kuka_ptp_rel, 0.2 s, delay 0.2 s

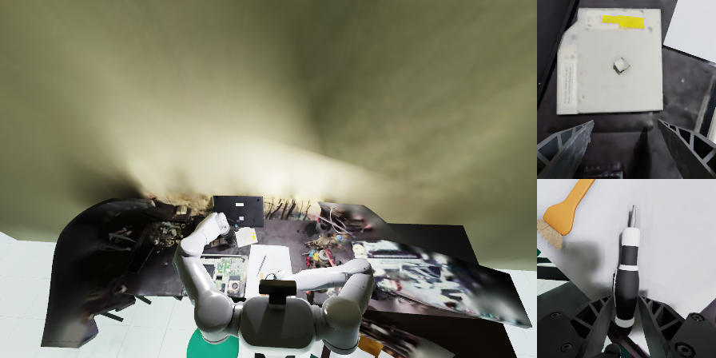R joints -35 -55 -17 -118 114 40 -64, 200 -28 17, 6 7 -100, 75 -66 0, 22. L joints 12 -50 30 -54 -46 14 -48, 495 279 34, 9 -24 -97, -95 -32 0, 65. Camera -126 6 1315, 67 4 -74, 5 -100 -2

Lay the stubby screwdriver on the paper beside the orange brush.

R: PTP_REL {A1 0.06, A2 -0.02, A3 0.00, A4 -0.05, A5 0.04, A6 -0.04, A7 -0.01}
R: GRIP(11.5)
L: GRIP(66.4)
